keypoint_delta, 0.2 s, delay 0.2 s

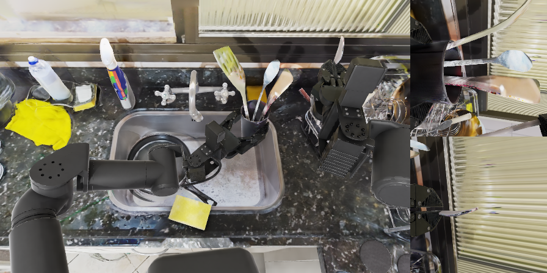R 298 465 402, 22 26 94, 97 -6 -21, 6. L 166 679 395, 75 2 66, 66 -11 -74, 73. Camera 1015, 1 90 44, 100 -1 0

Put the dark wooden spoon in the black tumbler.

R470481472478486505466487512 L500500500485503517515497483
